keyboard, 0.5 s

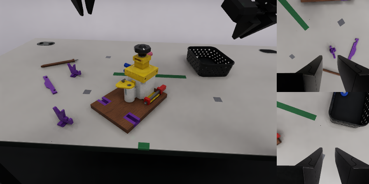R 268 107 401, -13 90 42, 95 0 30, 21. L -142 65 451, -6 99 10, -65 4 -76, 25. Camera 301, 1 60 80, 100 -2 0

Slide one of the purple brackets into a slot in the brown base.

R> x1 L> a51 f36 w25 k2 q13 l2 x1
